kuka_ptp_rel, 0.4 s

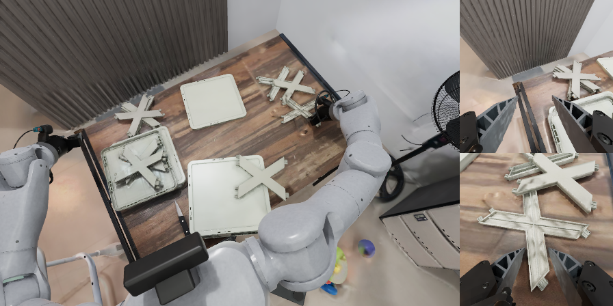R joints -57 -21 35 -32 49 13 51, 381 -635 17, 47 11 -88, 22 -97 0, 40. L joints 48 -43 -53 -83 -61 53 4, 608 262 175, 68 -19 -71, -27 -96 0, 57. Camera 45 -84 935, 34 -16 -93, -43 -90 0

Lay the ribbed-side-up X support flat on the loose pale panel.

R: PTP_REL {A1 0.06, A2 -0.14, A3 0.00, A4 0.44, A5 -0.12, A6 -0.21, A7 0.28}
R: GRIP(31.6)
L: GRIP(57.2)
